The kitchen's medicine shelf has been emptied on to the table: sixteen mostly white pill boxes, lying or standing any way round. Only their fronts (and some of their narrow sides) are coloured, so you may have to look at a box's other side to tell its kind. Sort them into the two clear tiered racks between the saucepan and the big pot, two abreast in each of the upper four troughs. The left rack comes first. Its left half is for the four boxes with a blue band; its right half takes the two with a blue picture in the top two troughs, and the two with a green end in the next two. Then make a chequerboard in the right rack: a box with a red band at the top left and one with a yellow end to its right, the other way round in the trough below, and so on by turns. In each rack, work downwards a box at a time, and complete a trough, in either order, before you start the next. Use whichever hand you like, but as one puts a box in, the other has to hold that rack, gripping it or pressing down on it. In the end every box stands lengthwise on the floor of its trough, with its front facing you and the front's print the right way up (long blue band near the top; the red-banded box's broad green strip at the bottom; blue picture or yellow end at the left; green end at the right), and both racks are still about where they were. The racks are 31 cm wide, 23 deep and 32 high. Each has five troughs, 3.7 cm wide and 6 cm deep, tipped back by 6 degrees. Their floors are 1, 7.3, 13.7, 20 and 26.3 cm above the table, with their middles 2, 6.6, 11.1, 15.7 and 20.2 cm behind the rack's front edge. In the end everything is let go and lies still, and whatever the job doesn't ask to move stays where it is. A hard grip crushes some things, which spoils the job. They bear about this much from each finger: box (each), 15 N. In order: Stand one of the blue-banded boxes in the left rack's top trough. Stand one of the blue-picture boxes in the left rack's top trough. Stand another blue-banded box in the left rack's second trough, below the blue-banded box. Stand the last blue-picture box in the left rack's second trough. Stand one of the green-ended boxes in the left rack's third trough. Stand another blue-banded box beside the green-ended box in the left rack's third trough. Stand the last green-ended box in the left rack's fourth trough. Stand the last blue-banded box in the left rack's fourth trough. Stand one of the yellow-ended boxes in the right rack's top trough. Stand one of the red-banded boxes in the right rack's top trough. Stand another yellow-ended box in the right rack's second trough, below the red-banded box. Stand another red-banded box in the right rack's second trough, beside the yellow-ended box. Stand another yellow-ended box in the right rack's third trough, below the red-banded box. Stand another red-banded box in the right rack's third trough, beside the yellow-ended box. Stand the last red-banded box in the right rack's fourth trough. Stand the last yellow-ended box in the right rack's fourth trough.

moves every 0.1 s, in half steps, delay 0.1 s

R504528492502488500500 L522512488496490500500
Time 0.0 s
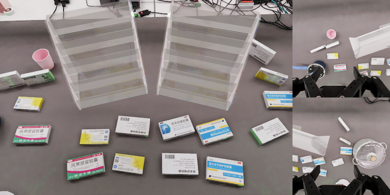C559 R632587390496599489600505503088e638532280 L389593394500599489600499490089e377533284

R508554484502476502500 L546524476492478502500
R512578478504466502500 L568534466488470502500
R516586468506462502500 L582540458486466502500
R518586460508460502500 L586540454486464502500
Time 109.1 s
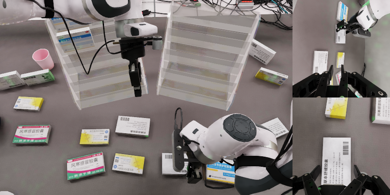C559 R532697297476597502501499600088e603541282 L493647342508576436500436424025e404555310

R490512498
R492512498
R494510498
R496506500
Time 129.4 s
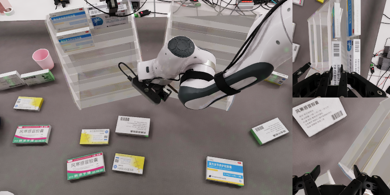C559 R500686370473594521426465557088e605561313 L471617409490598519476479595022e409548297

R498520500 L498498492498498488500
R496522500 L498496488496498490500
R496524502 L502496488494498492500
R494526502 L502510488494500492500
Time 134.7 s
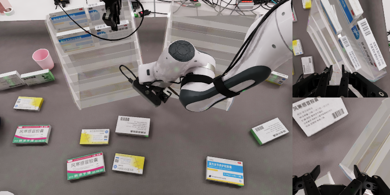C559 R500688369472594521426465558088e605562314 L475623396494600506525495597028e407546295

R508430500490510500500 L508504482490524496500
R532420498486512498500 L510504484490524494500
R554418488482514498500 L510506480488526494500
R570414480478516498500 L510508478486530494500
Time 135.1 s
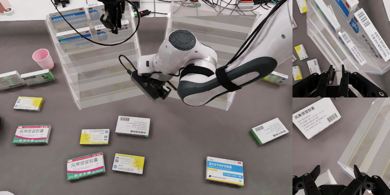C559 R501680370472594517432468566088e610559313 L476624393495600502539500592028e407546296

R590420472474522498500 L512510474486538494500
R602428466470526498500 L514512472484542492500
R608440462468528496500 L516516470484546490500
R608448458466528494500 L516518468482548490500
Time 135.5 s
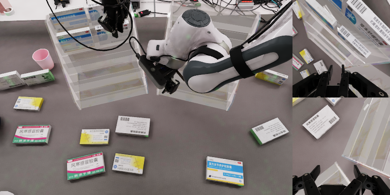C559 R512670369472596508444477579088e619552311 L477625388496600497558505581028e406546296

R608456458466530494500 L514520468482550490500
R606460456466530494500 L514522468482550490500
R604464456472524494500 L516524468482548488500
R604466456476518494500 L516524470482548486500
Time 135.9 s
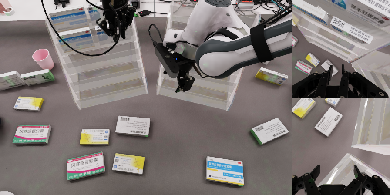C559 R524667366474597497457491590088e626547307 L478626384497599490576509564028e406546297

R604468456486510496500 L516524470482548486500
R606472456492504496500 L516524470484548486500
R608476454 L516524468484548484500
R612480452 L518524468484548484500
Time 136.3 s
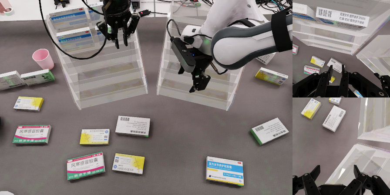C559 R539663362473596490464499593088e633541299 L480629378498598483592509538028e406547298

R612484452502496494500 L516524466482548482500
R612488454502496494500 L514524466482548482500
R614494456504496492500 L514524466484548480500
R614500458504498492500 L514524466484546480500
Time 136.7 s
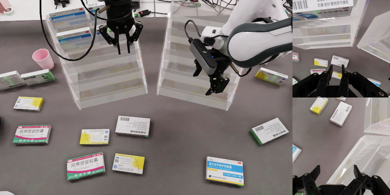C559 R552662357472595489463500593088e633535287 L482631373499597475599504511028e406548299

R614504458504498490500 L514524466484546480500
R612506458504498490500 L514524464484546478500
R610508458504496492500 L514524464484546478500
R608510458504496492500 L512526464484546476500
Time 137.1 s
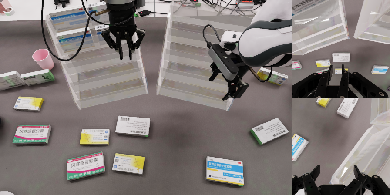C559 R567664353473596489463500593088e627531273 L484634368500595469599495485028e406548300

R604512460504498494500 L512524464484544476500
R598514458 L512524464484544476500
R590516456 L514524464484544474500
R588516454 L514524464484544474500
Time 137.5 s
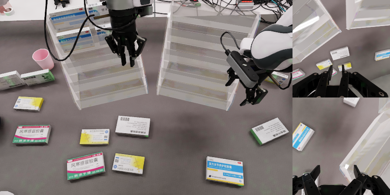C559 R582667349476597490464500593088e622530264 L486636363501593463591483461028e406549302

R586518454 L514524464484544472500
R584520454 L514522462484542472500
R582522454 L514522462484542470500
R582524456 L514522462484542470500
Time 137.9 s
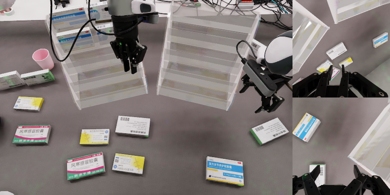C559 R595672343476597489463501593088e622530261 L487639358503590456575469442028e405550303

R582524458 L512522462484542470500
R580526462 L512522464484540470500
R580528464506498502500 L514522464484540468500
R580530464506498502500 L514522464484540466500
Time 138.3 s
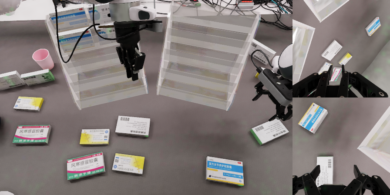C559 R607677338476597489463502593088e623530260 L489641353503586450554456429028e405552305

R578534464 L514520462486538466500
R572536468 L514518464486534468500
R554530476 L510514472488526474500
R540532482 L510514476490520478500
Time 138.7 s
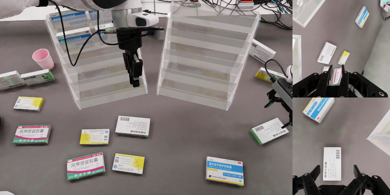C559 R618682333478597490463501593088e624530261 L490643348505583444531446422028e405553307

R528532486 L508512478490518480500
R522534488 L508512480490514482500
R518532488 L508510482492512484500
R516528490 L506508484492510486500
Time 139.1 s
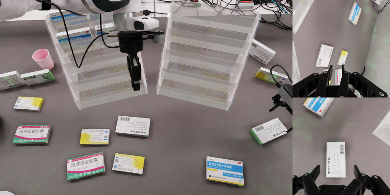C559 R622686332478597491463501593088e627530265 L491645346505581442519442421028e405554308

R512522492 L506508486492506488500
R510514494 L506508484492508486500
R506508494 L506510482490512482500
R506504496 L508512478490514480500
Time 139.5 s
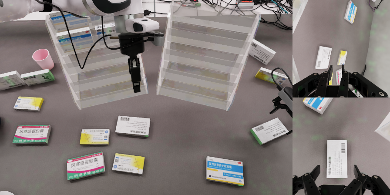C559 R623688331477597490463501593088e629530268 L492645344505580440510440421028e405555309

R506502496 L508512478490514480500
R506502498 L506510482492508484500
R504502498 L506508488494504490500
R502502498 L504504492494500492500
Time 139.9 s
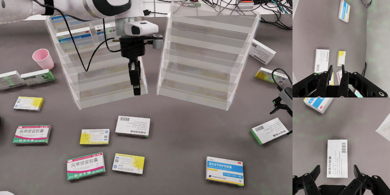C559 R624688331476597490462500593088e630530269 L492646342506578438501438422028e404555309

L504504494496498494500
L504504494496496496500
L504504494496496496500
L504504496496496496500
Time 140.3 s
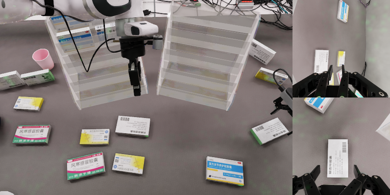C559 R624688331476597491462499593088e630530269 L492646342506577437500437423028e404555310

L504504498
L504506502
L504504502
L504502500
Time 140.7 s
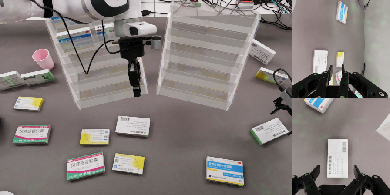C559 R624688331476597491462499593088e630530269 L492647342508576436500435424028e403555310

hold
hold
hold
hold
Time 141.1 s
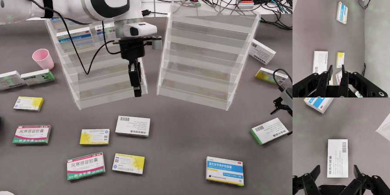C559 R624689331476597491462499593088e630530269 L493647341509576436500436423028e403555310

hold
R496512498500500500495
R492526496500500500495
R492524496498500500495
R490530494
R490530496
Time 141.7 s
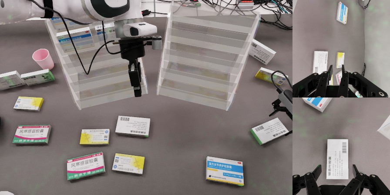C559 R623691330476597491462499593083e632530273 L493647341509576436500436423028e403555310

R492528498
R492520498
R492518500
R494516502
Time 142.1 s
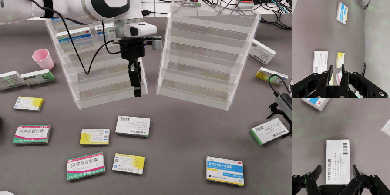C559 R622695329475596491463500593083e636531278 L493647341509576436500436423028e403555310

R494516504
R492518502
R492518502
R492512504
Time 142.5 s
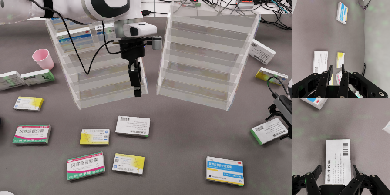C559 R622697329475596491464499593083e638532281 L493647341509576436500436423028e403555310

R494506504
R494502506
R496498510
R498498510
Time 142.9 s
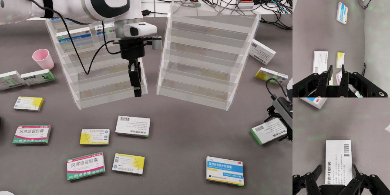C559 R622699328475596491463500593083e639533283 L493647341509576436500436423028e403555310

R498498508
R498500504
hold
hold
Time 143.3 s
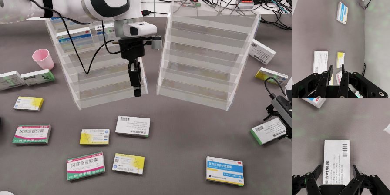C559 R621698330476597491462500592083e639533283 L493647342509576436500436423028e403555310

hold
hold
hold
hold
